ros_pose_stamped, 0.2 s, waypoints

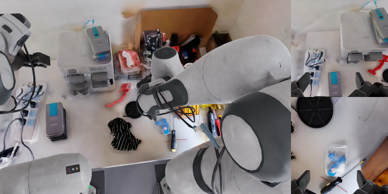R 271 -167 95, -14 -9 -99, 57 -82 -1, 89. L 345 278 377, 45 -1 -89, -1 -100 1, 89. Camera -91 5 934, 47 -11 -88, -12 -99 7
right_pose: {position: {x: 0.2707, y: -0.1670, z: 0.0953}, orientation: {x: 0.950, y: 0.301, z: -0.078, w: 0.021}}
right_gripper: {position: 0.0892}
left_pose: {position: {x: 0.3451, y: 0.2777, z: 0.3770}, orientation: {x: 0.973, y: -0.003, z: 0.232, w: 0.006}}
left_gripper: {position: 0.0889}

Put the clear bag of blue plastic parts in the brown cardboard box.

right_pose: {position: {x: 0.2735, y: -0.1668, z: 0.0923}, orientation: {x: 0.950, y: 0.303, z: -0.077, w: 0.026}}
